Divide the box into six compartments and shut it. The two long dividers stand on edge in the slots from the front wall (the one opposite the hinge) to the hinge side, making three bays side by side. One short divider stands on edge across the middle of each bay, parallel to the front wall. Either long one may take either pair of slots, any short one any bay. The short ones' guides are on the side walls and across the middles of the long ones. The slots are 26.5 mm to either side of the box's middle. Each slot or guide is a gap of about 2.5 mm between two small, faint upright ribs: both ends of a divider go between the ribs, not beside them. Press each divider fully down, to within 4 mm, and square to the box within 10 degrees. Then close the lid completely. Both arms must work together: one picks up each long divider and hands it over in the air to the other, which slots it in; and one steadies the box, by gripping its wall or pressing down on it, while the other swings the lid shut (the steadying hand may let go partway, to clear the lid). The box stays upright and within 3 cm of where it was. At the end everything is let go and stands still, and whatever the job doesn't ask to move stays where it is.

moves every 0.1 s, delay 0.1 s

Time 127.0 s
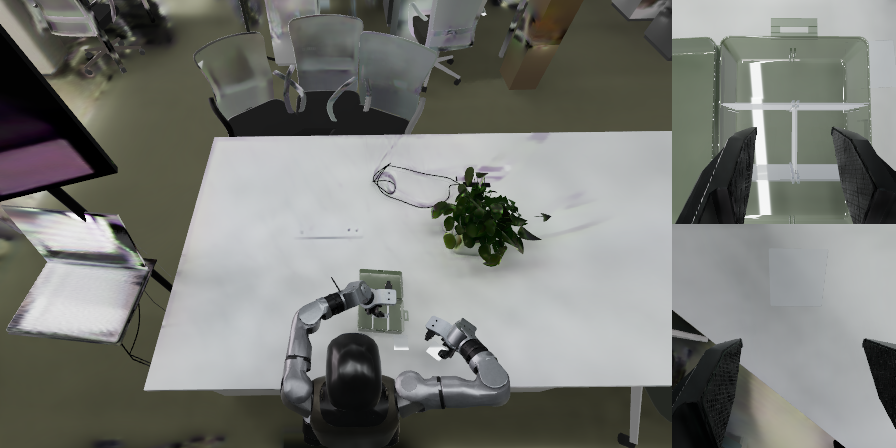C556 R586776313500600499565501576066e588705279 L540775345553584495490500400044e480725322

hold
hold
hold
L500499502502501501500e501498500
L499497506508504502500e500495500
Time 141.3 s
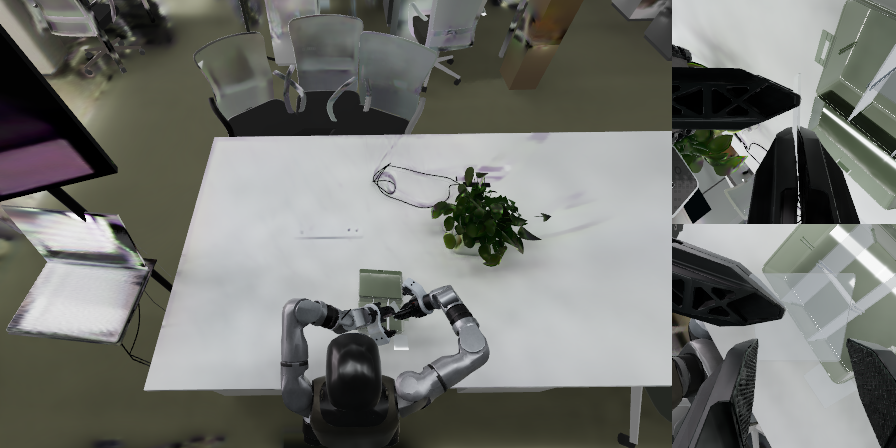C556 R548763338432574497555553564048e583710300 L544760339569563535433574498000e477702320

L501500498
L501500498
hold
hold
hold
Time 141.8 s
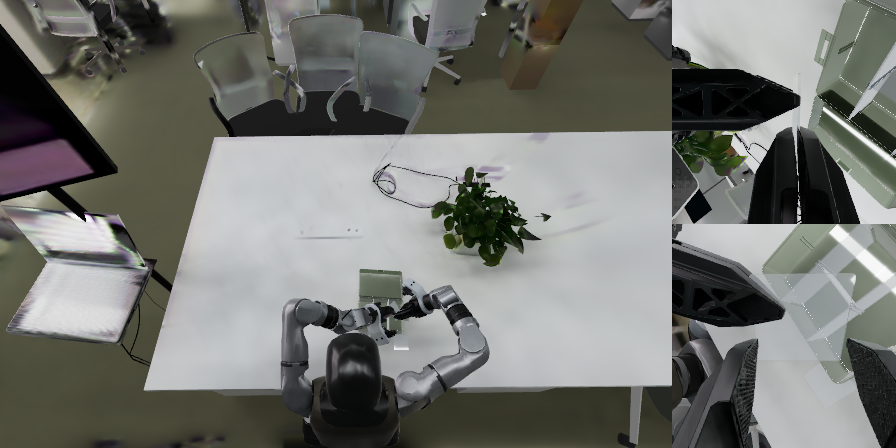C556 R548763338432574497555553564048e583710300 L544760339569564535433574498000e477702320

R500500500500500500517
R500500500500500500517
R501500501501501500510
L501498501
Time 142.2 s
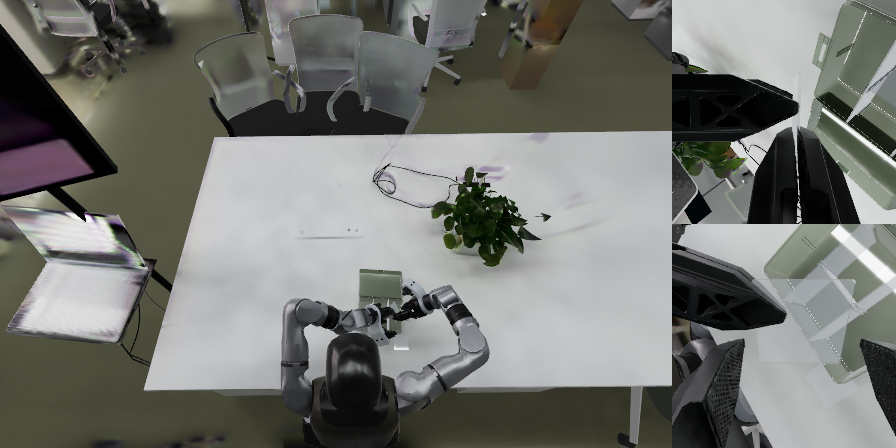C556 R548763338432573497555554564064e583710300 L544761339568564535432573498001e477702320

L501498501
L500499501
R507494499 L500499502
R513488500 L500499502
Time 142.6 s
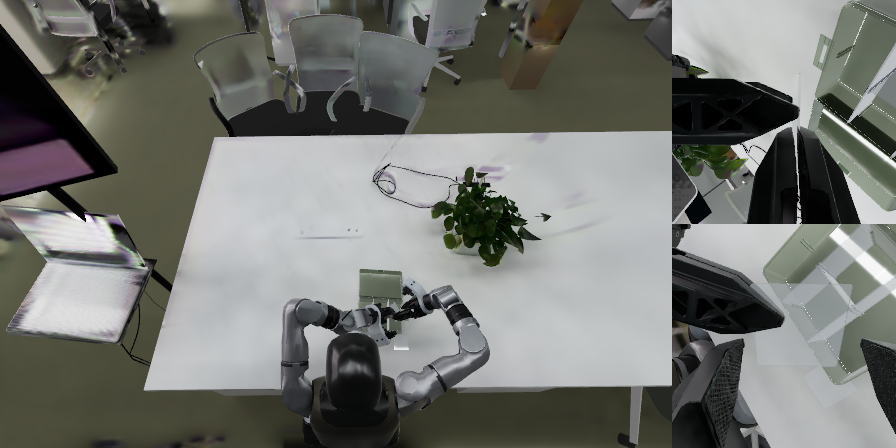C556 R548762338431573498555554564064e583710300 L545761338569564534432574498001e477702320

R517492501504497496500
R518500502507495493500
R512504501506495494500
R509504501505494495500
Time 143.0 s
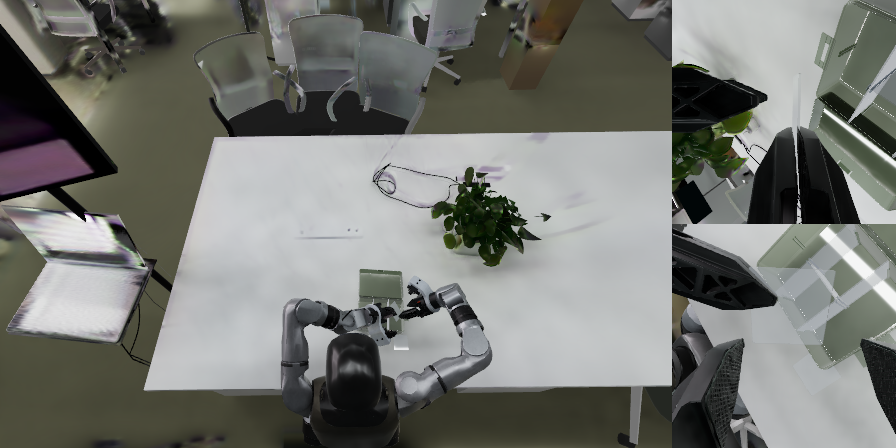C556 R553760339435576500554547570064e584709298 L545760339569564535432574498001e477702320

R510504500505494494500
R511504500506494494500
R508503500504496495500
R506502499503496496500
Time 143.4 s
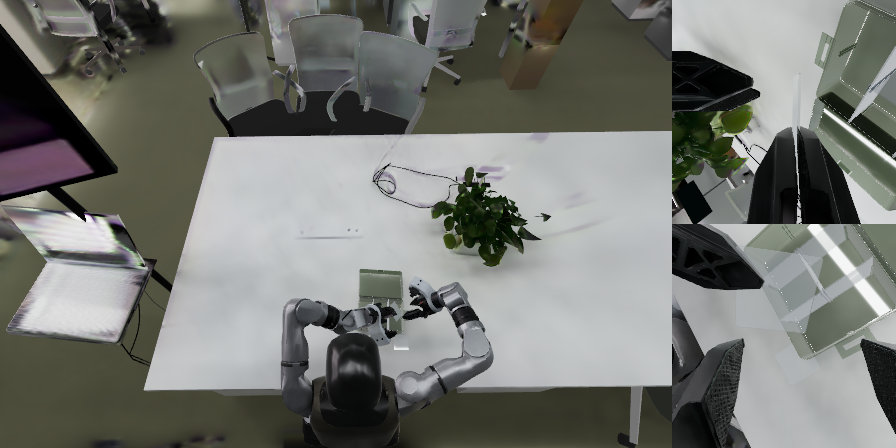C556 R556761339439579501552539576064e584709297 L545760339569564535432574498001e477702320

R507503499503495496500
R508503499504495495500
R509503500505495495500
R507503499503496496500
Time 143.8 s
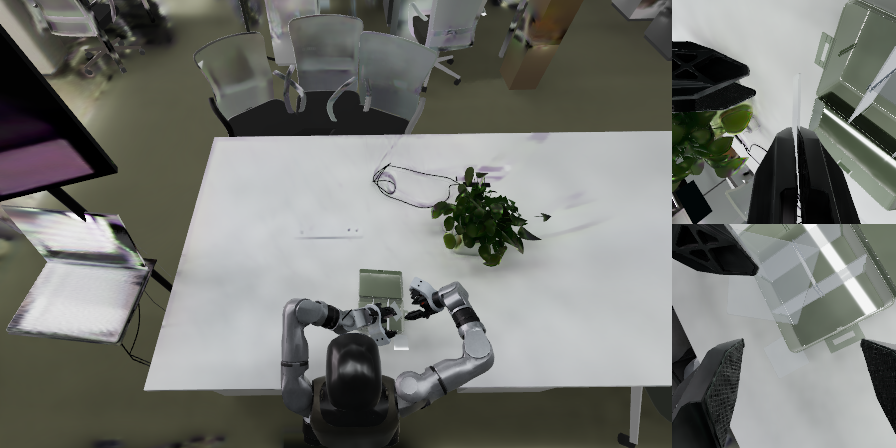C556 R558761339442581502550533580064e584709297 L545760339569564535433574498001e477702320

R504502500501498498500
R502502499
R502502499
R502502499
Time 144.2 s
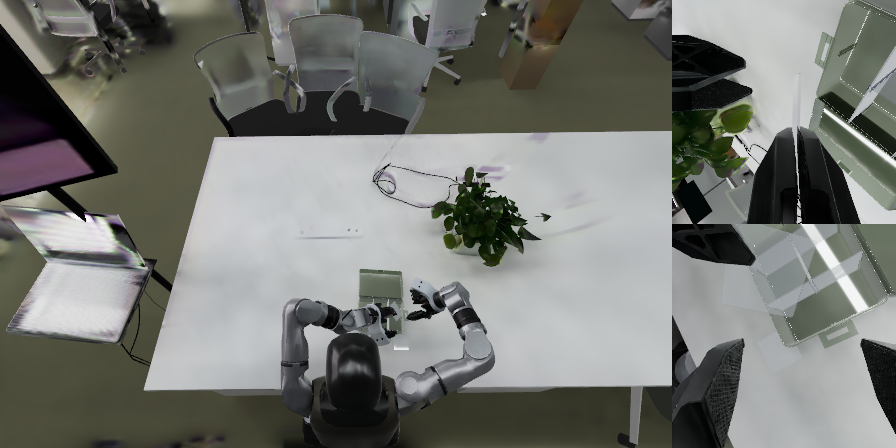C556 R558761339443582502548532582064e585708296 L545760339569564535433574498001e477702320

R502502499
R501502499
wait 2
L499500504500498500500e500501500
L497501513500492502500e501502501
L493502526498484505500e503504501
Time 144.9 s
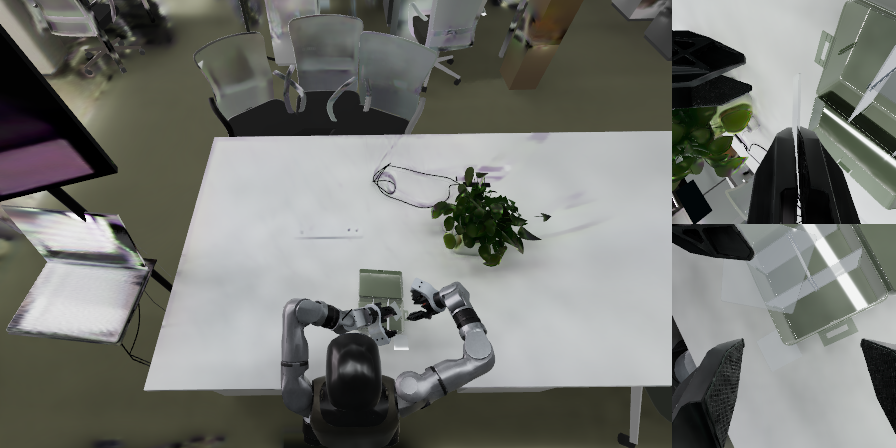C556 R559762339443582502549532581064e585708296 L544760340567564537432573497001e478702320

L488503537495476507500e506506502
L482505541491469508500e507508502
L475507540487463508500e508509502
L470509532481459508500e509510502
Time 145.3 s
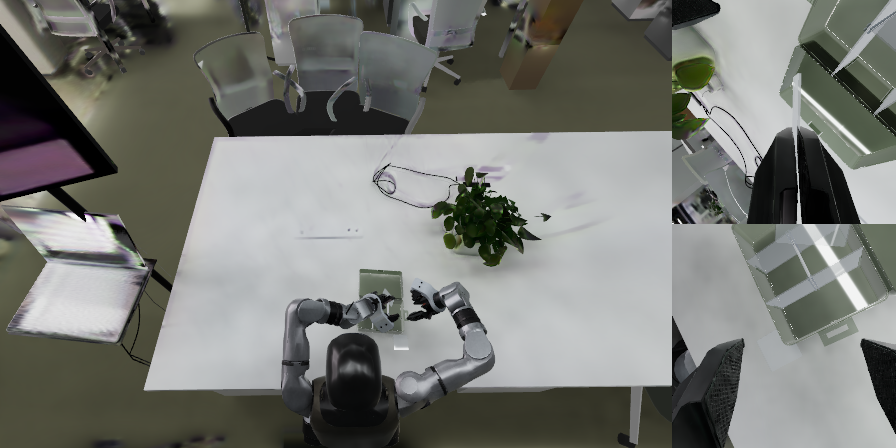C556 R559762339443582502549532581064e585709296 L538762354545574550430564468001e479704320

L467511520475458506500e509510502
L468513505470458504500e509511502
L473514490466461502500e509511501
L481512478464464500500e509510501
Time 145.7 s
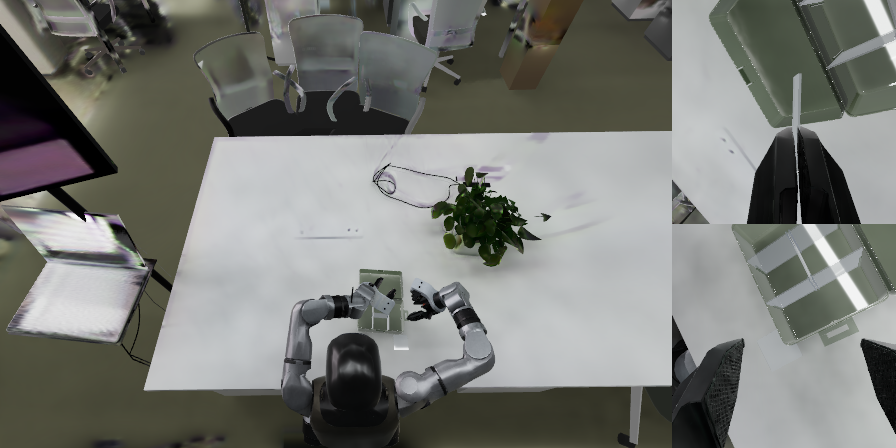C556 R559762339443582502549532581064e585709296 L526767358516591538455541421001e482708321

L489509471464469498500e508509500
L496505469467474496500e507507500
L500502472473481496500e505506500
L502501479482488497500e503504500
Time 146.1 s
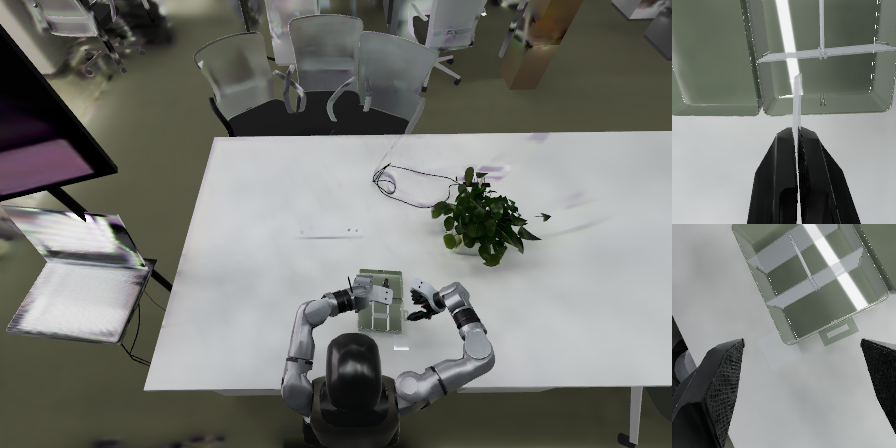C556 R559762339443582502549532581064e585709296 L523768349511599505486507401001e485710321

L503501488491494498500e502502500
L502501493496498499500
L502501495
L502501496
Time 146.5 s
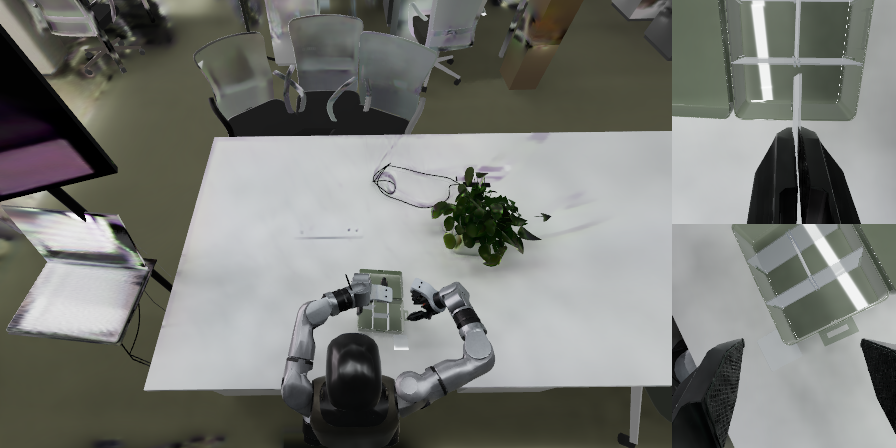C556 R559762339443582502549532581064e585709296 L524768347513599499491501400001e485711321

L502501496
L502501497
L501501497
hold
hold
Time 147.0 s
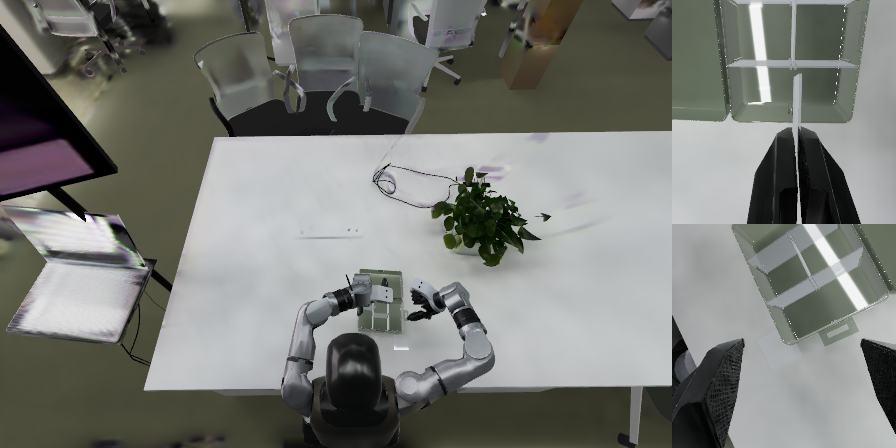C556 R559762339443582502549532581064e585709296 L524769346513599498491500400001e485711321

hold
hold
L498503500
L497507500501499499500
L496508501502499499500
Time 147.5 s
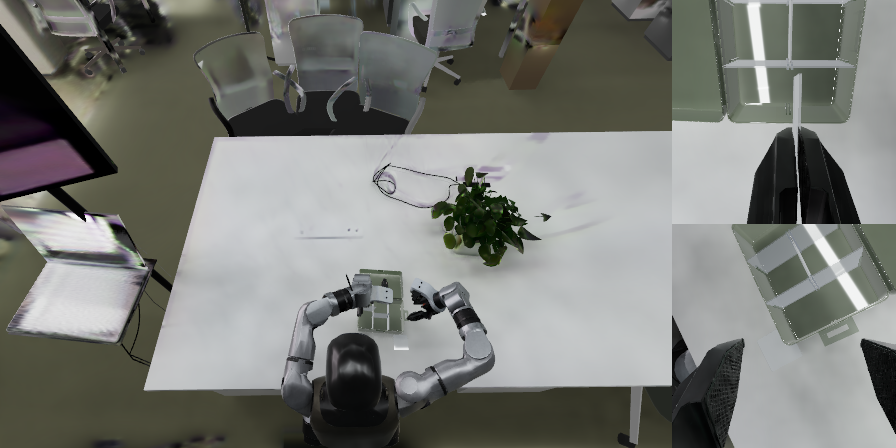C556 R559762339443582502549532581064e585709296 L524770345513599498491499400001e485712321

L496506501
L498505501
L499506501
L499505501
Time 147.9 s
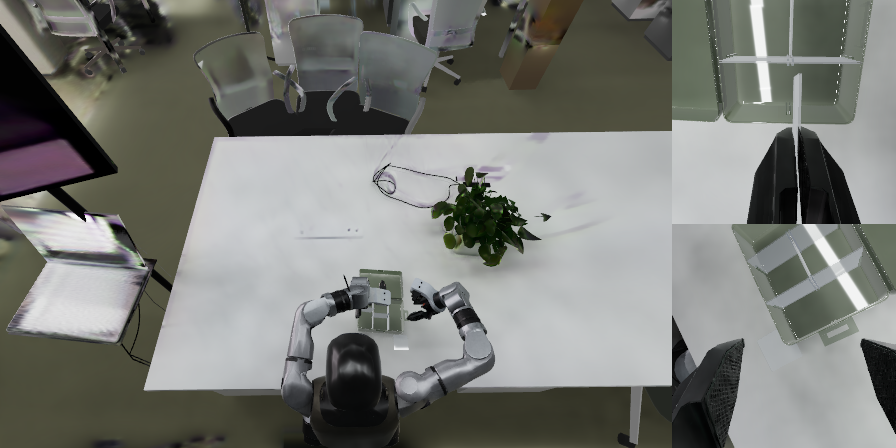C556 R559762339443582502549532581064e585709296 L523772345514599499492500400001e483713322

L500504501
L500505501
L501505501
L501505500
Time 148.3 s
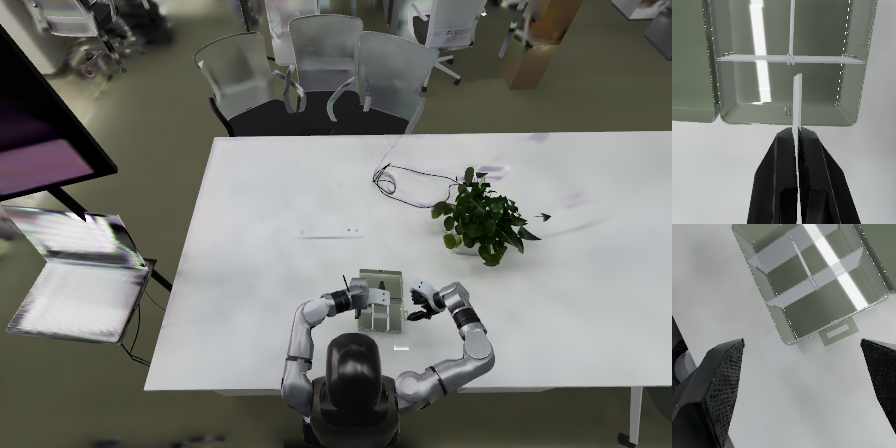C556 R559762339443582502549532581064e585709296 L523774345514599499492500400001e483714322

L501505501
L500505501
L500504501
L501503502
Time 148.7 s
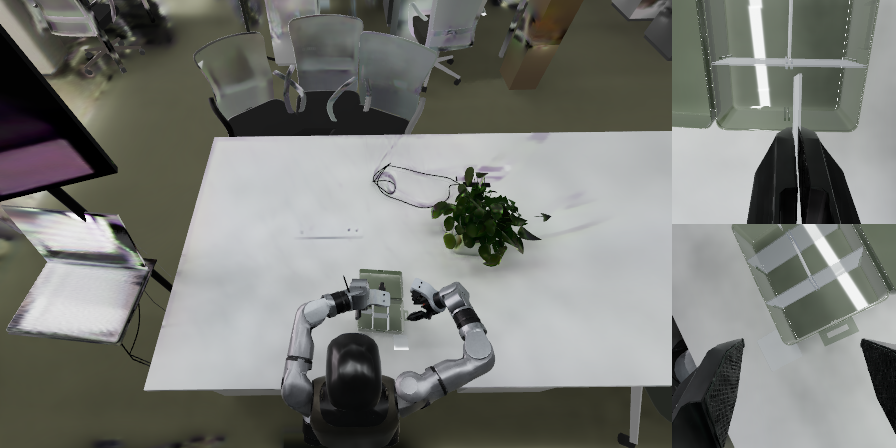C556 R559762339443582502549532581064e585709296 L523775345514599499492500400001e484715322

L503502502
L504501502
L503501502500500500500
L501500503
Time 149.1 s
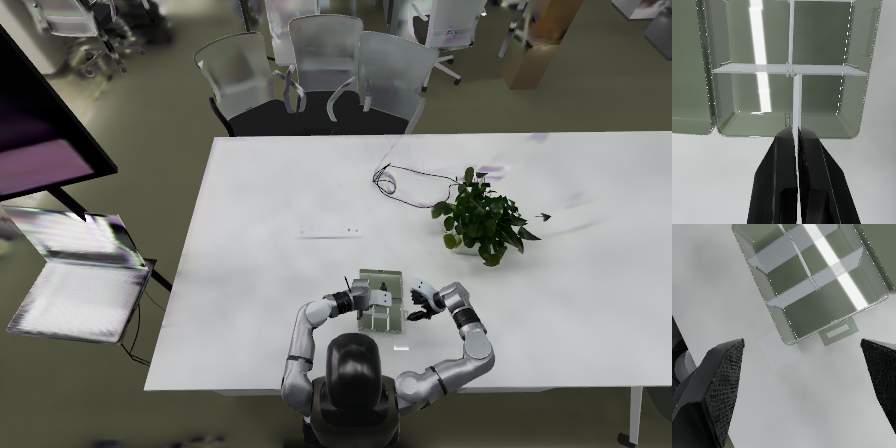C556 R559762339443582502549532581064e585709296 L525775345515599499492500400001e485716322

L501500503
L501501503500501501500
L501501503
L501501504500501500500
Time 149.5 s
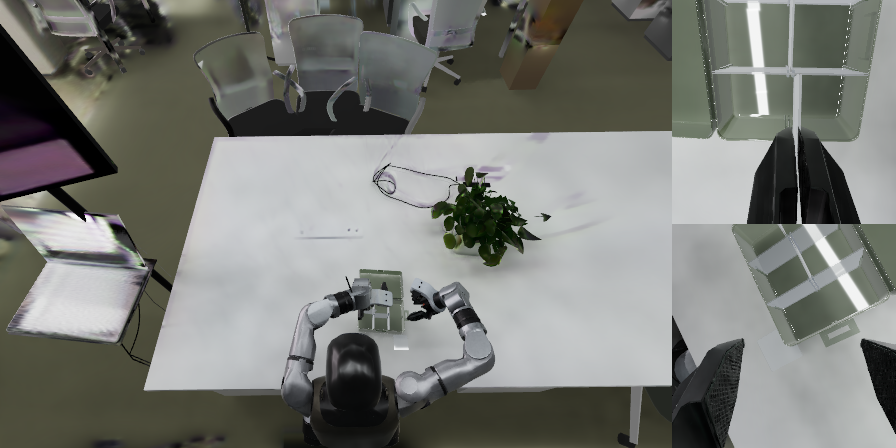C556 R559762339443582502549532581064e585709296 L525776345515599497492498400001e486716322

L500500503
L500500503
L499501502
L499501502
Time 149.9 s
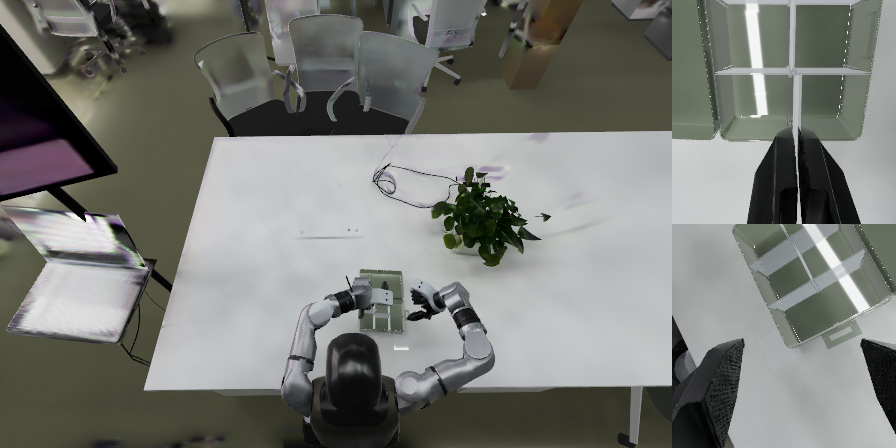C556 R559762339443582502549532581064e585709296 L526775346516599497492498400001e486716321

L499501502
hold
hold
hold
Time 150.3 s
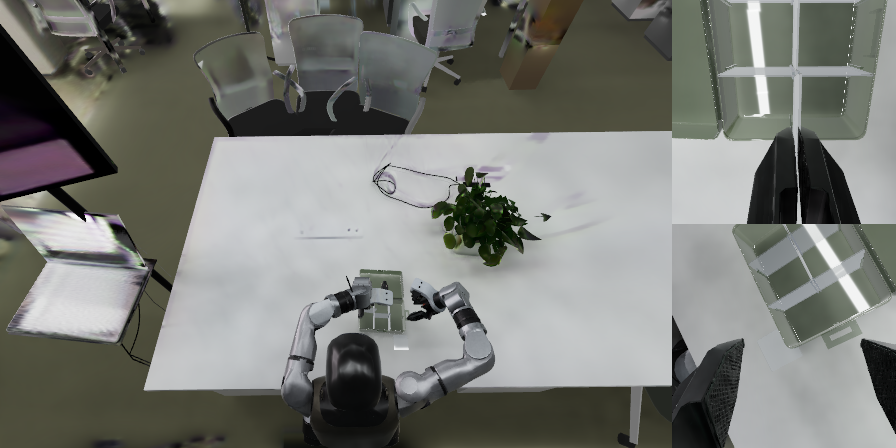C556 R559762339443582502549532581064e585709296 L525776346515599498492499400001e487716321

hold
L501500500500499502500
L502499499500497503500
L501499500500497502500
L500498502
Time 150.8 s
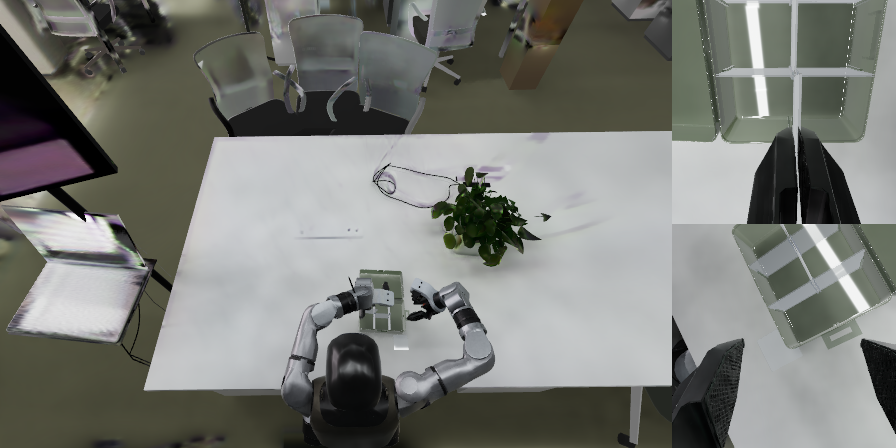C556 R559762339443582502549532581064e585709296 L526776346513599498493498400001e488716321

L500499500500500499500
L500499499501502498500
L500499498500502497500
L502499498500500496500
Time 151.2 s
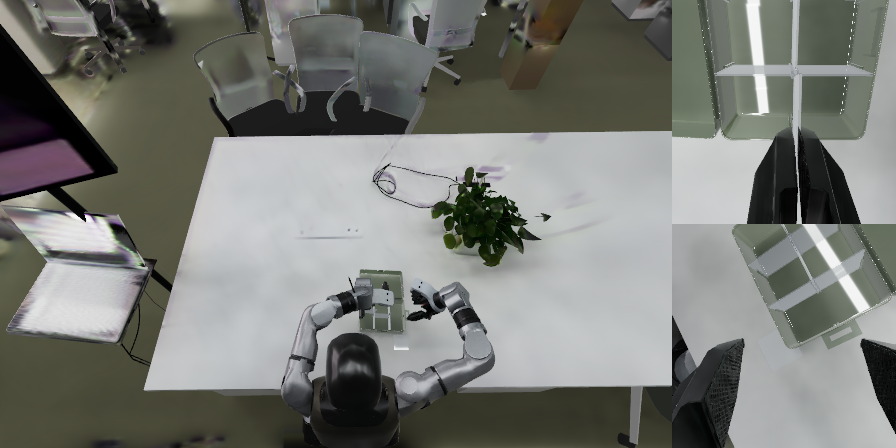C556 R559762339443582502549532581064e585709296 L525776346513599498492499400001e487716321

L502500498499500493500
L502500498499499491500
L502500498499500491500
L504501496499500492500
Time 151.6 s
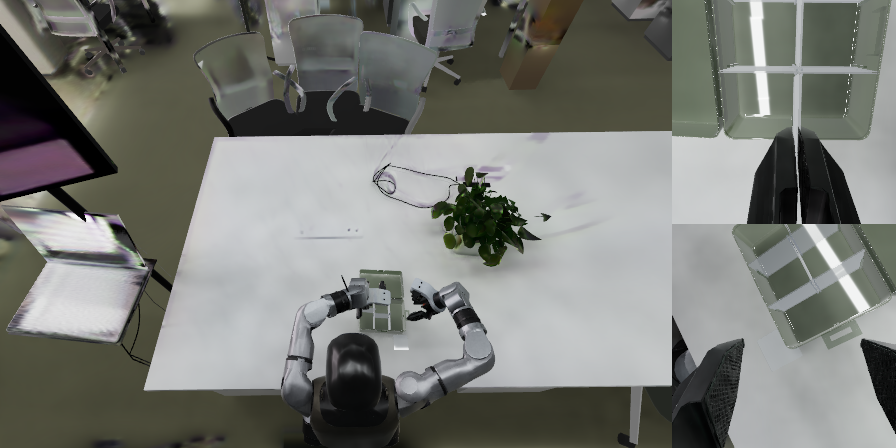C556 R559762339443582502549532581064e585709296 L525776346521598499493500400001e482717322

L504502496498501492500
L503503496498501492500
L503504496498501493500
L502506496498500495500
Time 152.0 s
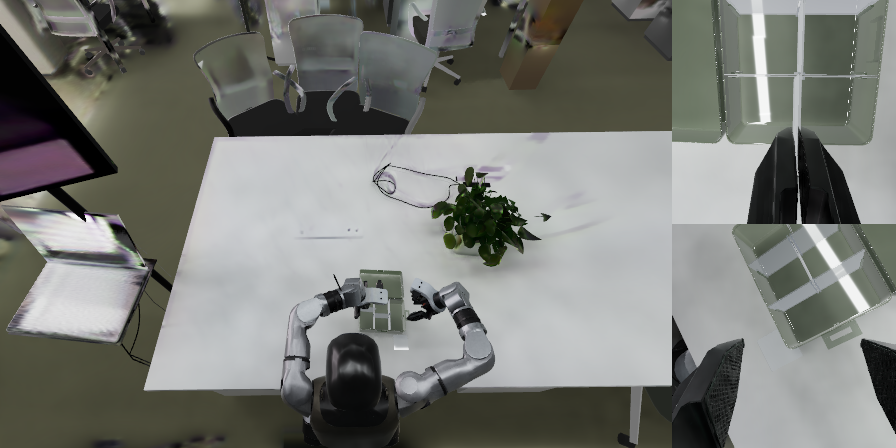C556 R559762339443582502549532581064e585709296 L525776347529596499493501400001e479718323

L502505496498500497500
L501505496
L500505496
L500504496
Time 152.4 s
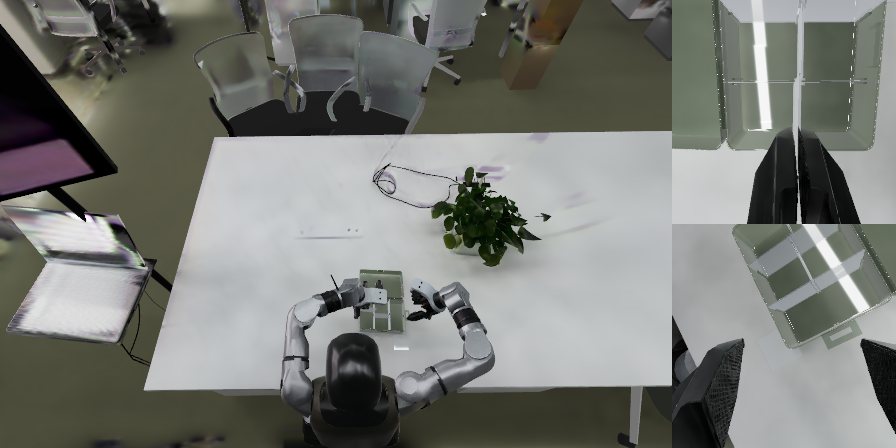C556 R559762339443582502549532581064e585709296 L526776347532595498492501400001e477719323

L499504496
L499504495
L499504496
L499504496
L499504496
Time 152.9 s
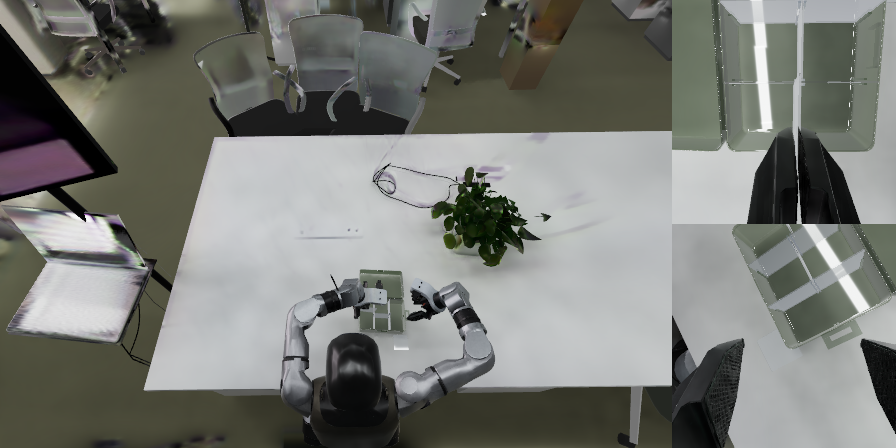C556 R559762339443582502549532581064e585709296 L526776347532595499492501400001e477719323

L499504496
L499504496
L499504496
L499504496
L499498497
L500492498499500500500
L500487499
L501482501
L503486501
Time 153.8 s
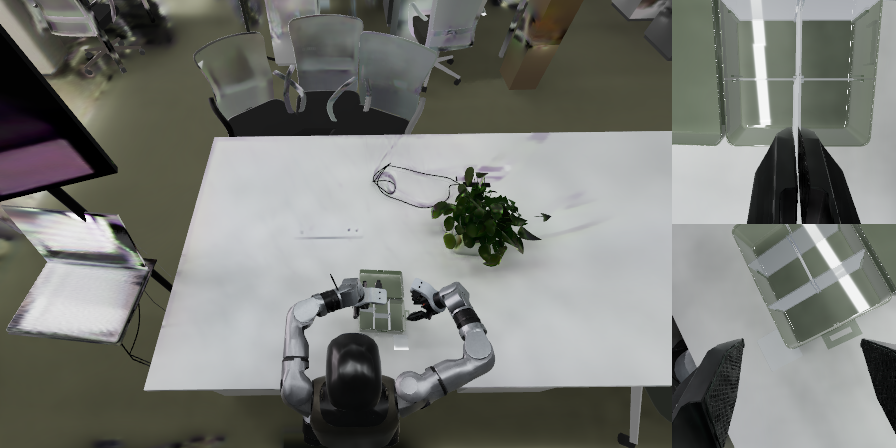C556 R559762339443582502549532581064e585709296 L525774347531595498492501400001e477718323

L502491500
L503494500
L503494500
L503494500
L504494500
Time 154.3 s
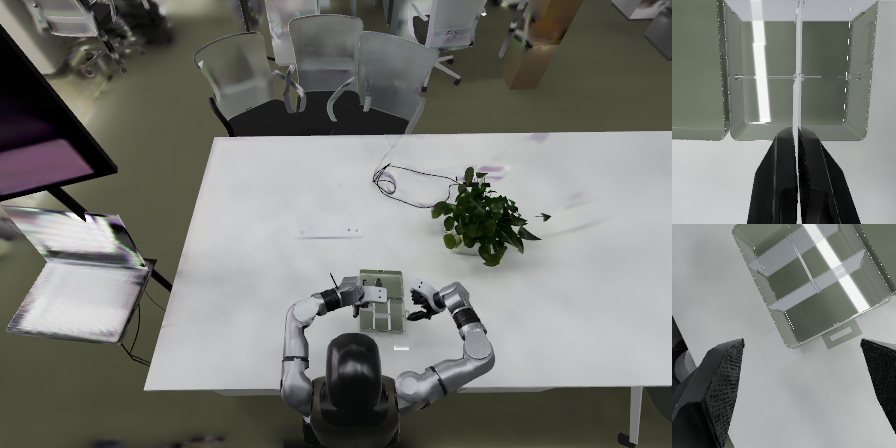C556 R559762339443582502549532581064e585709296 L525773347531595498492501400001e477716323

L503496500
L501498501
hold
hold
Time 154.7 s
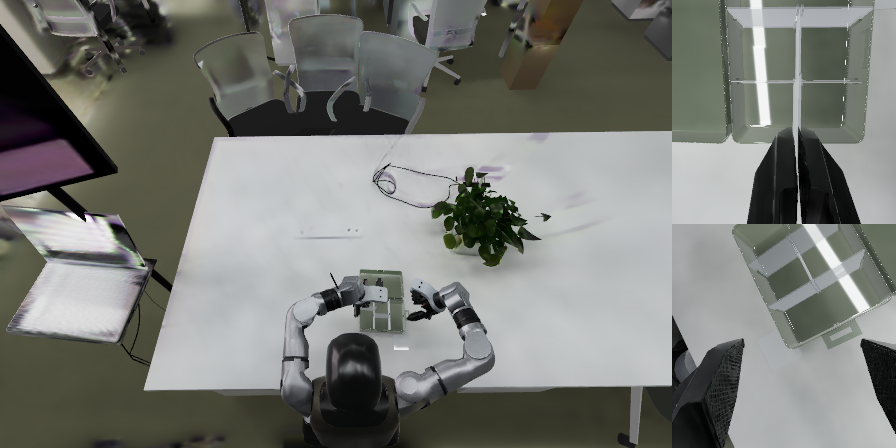C556 R559762339443582502549532581064e585709296 L526772347532595498492501400001e477716323

hold
hold
L498497498501499503500
L495495495501499507500
L494499495500499506500
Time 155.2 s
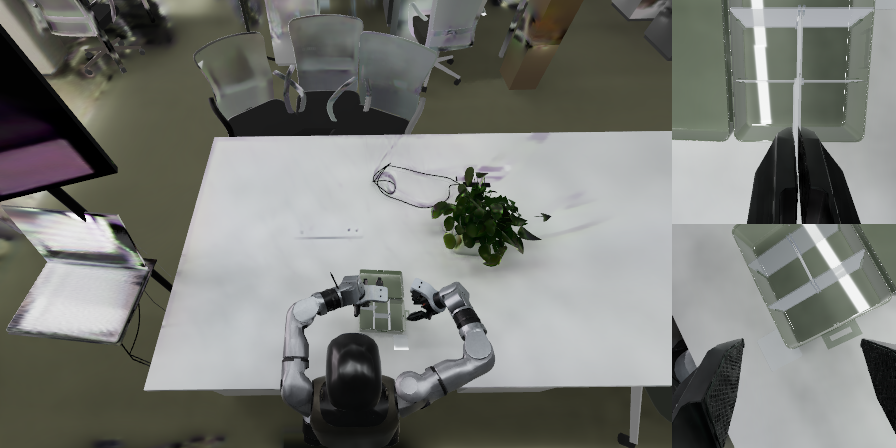C556 R559762339443582502549532581064e585709296 L525770346529596499493501400001e477715323

L496505496499499504500
L497508497
L497508498
L498508499498500501500
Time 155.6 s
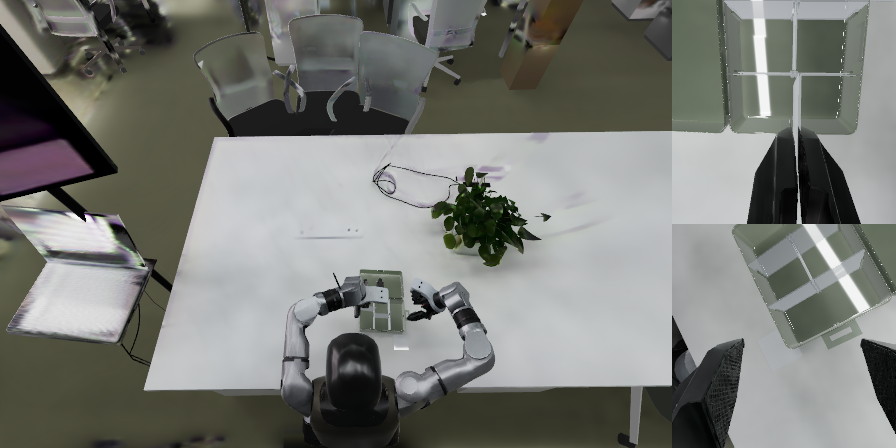C556 R559762339443582502549532581064e585709296 L525771346527596499493501400001e478714323

L498508499
L499508499
L499508499
L499509499
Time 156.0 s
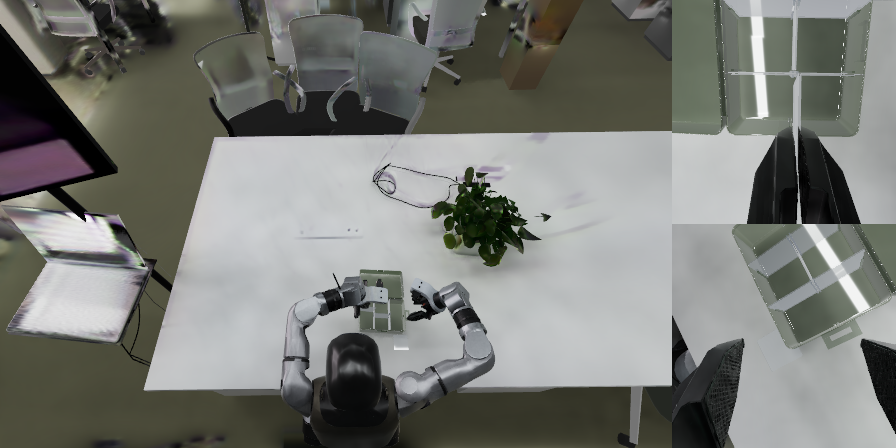C556 R559762339443582502549532581064e585709296 L525772345527596498494499400001e478715323

L499509500
L499508500
L499506501
L498505500
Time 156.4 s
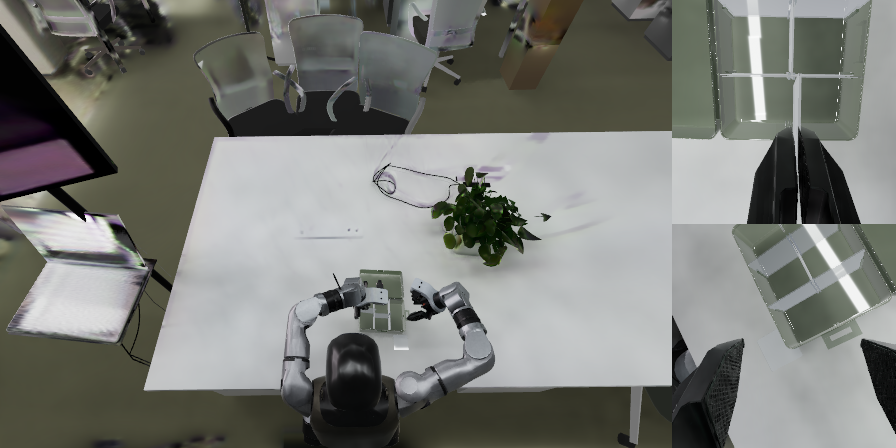C556 R559762339443582502549532581064e585709296 L525774345527596497494498400001e479716323

L498505500499500501500
L498505500
L498504501
L499503500
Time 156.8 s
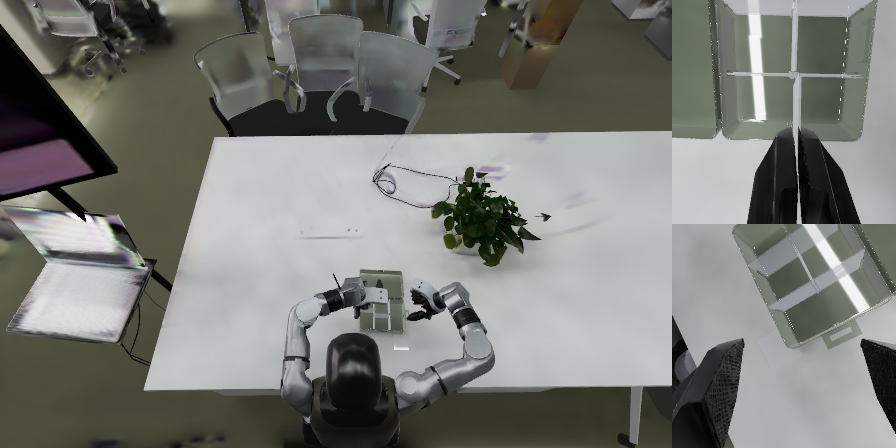C556 R559762339443582502549532581064e585709296 L525775346527596497494498400001e479717323

hold
hold
hold
hold
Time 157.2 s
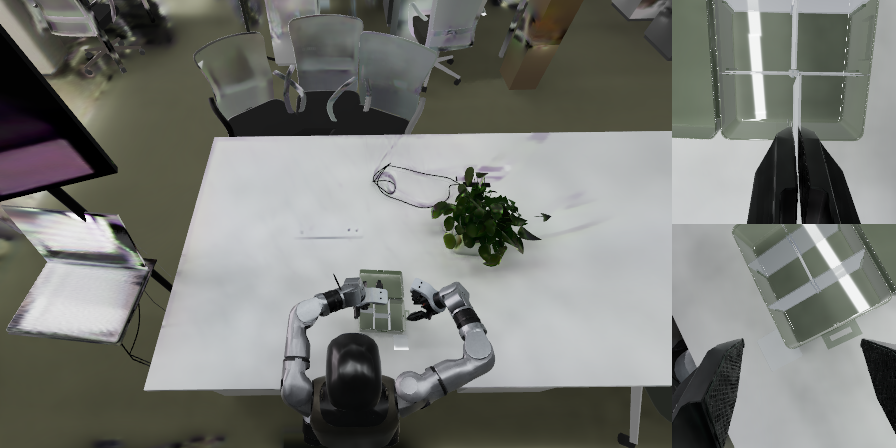C556 R559762339443582502549532581064e585709296 L525775345527596497493498400001e479717323

L501501499502501501500
L501501498504501502500
L502501498
L503500498500500501500
L504498499
L503498501
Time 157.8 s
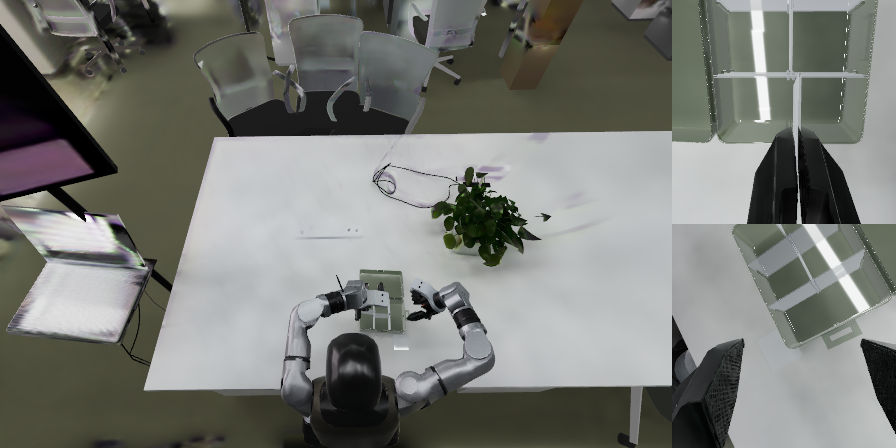C556 R559762339443582502549532581064e585709296 L525776345524597498493500400001e480717323

L503497502499500499500
L504497502
L503498502
L502498502500500499500
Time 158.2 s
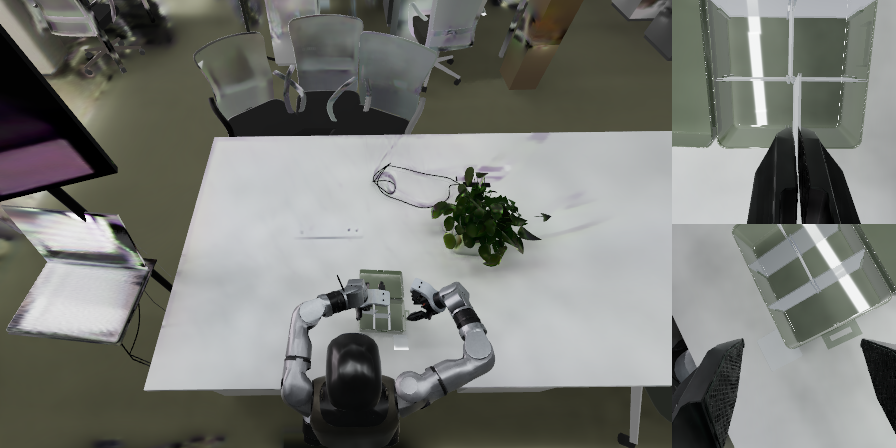C556 R559762339443582502549532581064e585709296 L526776345525597497493499400001e481717323

L502498502
L501498502
L501499501
hold
